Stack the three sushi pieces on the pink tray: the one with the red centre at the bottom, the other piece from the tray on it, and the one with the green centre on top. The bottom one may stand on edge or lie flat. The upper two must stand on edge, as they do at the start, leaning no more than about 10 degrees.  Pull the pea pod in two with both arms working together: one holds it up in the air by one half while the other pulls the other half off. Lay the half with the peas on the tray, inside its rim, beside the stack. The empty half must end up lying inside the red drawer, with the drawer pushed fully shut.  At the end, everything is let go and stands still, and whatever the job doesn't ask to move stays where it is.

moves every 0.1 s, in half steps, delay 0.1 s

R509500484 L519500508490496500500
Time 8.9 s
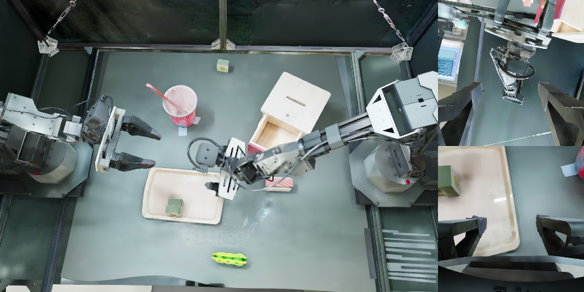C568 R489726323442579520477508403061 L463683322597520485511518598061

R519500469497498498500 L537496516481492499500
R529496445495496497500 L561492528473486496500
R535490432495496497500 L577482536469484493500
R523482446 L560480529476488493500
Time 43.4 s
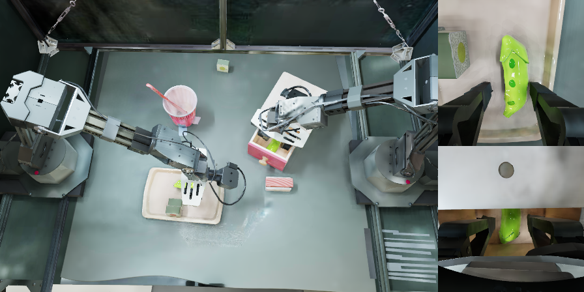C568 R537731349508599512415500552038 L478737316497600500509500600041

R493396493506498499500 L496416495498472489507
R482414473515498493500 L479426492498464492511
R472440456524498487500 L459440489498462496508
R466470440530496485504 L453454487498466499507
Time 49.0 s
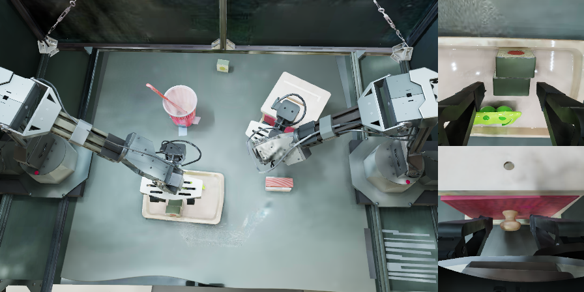C568 R541731355532575558413499550045 L467734305501600500400501507056

R509498511
R507498507
R503500502
hold
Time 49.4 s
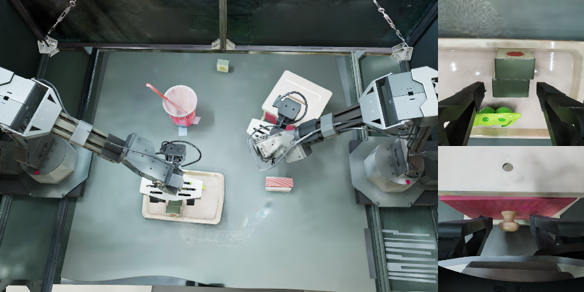C568 R542731357533575557414499551045 L467735305501600500400501507056

hold
hold
L498500499500500500460
L500500500498498499460
L500500500500500500460
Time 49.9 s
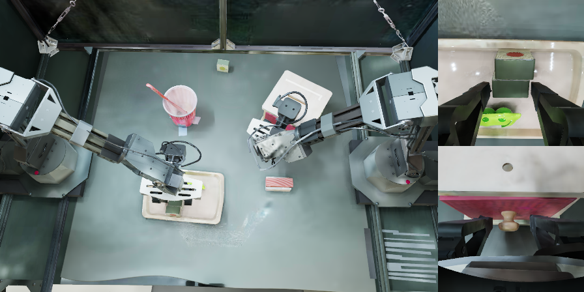C568 R542731357533575557414499551045 L467735305501600500400501507037

L500500500500500500463
L500500500500500500463
L500498500500500500463
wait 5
R492492487 L500482500
R483482471 L501466503
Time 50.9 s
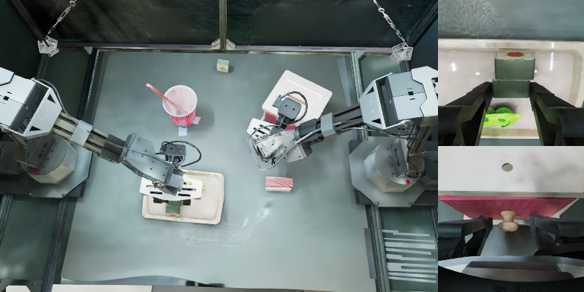C568 R542731356534575557414500551045 L467735305500600501400500507037

R475472448501500503500 L503450502
R471468426500498507500 L510440500
R472476435499496509500 L512454501
R491482440500496507500 L511458498
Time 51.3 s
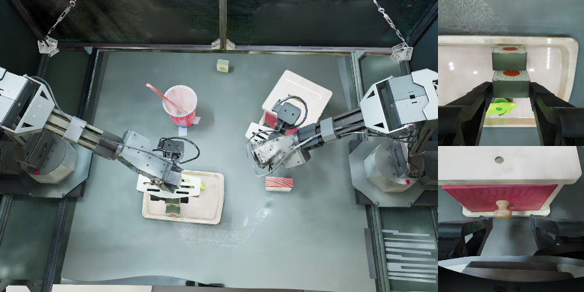C568 R540727349534575557415499552045 L466728305499600501400499507037

R503486443499496504500 L509460494
R509488445 L508458491
R511492449 L505470482
R512496458 L504482473
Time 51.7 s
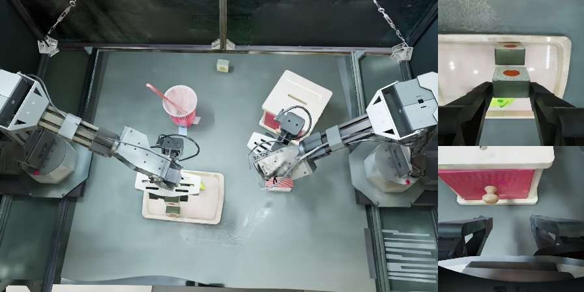C568 R542725342534575557415499553045 L466724305499600501400499507037

R511496464 L502488472
R508498467500496500500 L503490475
R504498476 L506490485
R503498478 L507496490
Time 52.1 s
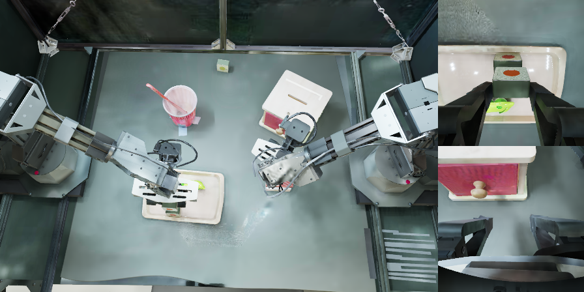C568 R544724338534575557415499552045 L465724301499600501400499507037

R503500478 L507502493
R503500475 L507508493
R503498475 L505512493
R502498480 L502512497
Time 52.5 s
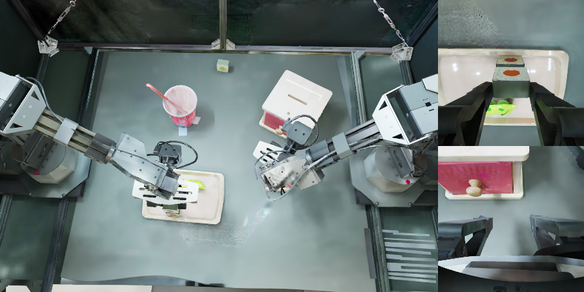C568 R545724337535575557415499553045 L466724300501600500400501507037

R500500483 L499510497
R496500488 L497508501
R496500488 L497506501
R496500488 L497504501
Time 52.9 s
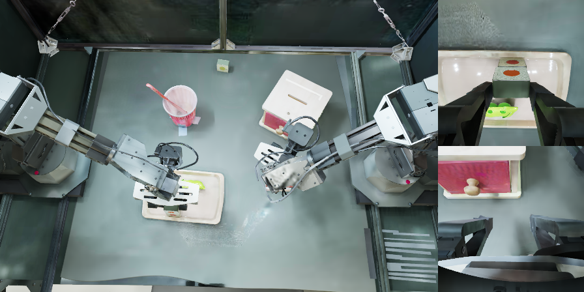C568 R546724336535575557415499553045 L466725300501600500400501507037

R496500488 L497504501
R498500489 L499504502
R497500493 L499504502
hold
